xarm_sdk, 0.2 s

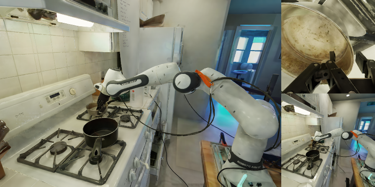R 870 -121 53, 38 6 -92, -68 70 -23, 37. Camera 322 636 520, 28 -90 -33, -95 -31 4
arm.set_servo_cartesian([870.1, -120.7, 52.6, -165.8, 18.0, -131.2])
arm.set_gripper_position(377)

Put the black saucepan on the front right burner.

arm.set_servo_cartesian([861.1, -109.7, 93.0, -165.8, 17.9, -132.1])
arm.set_gripper_position(374)
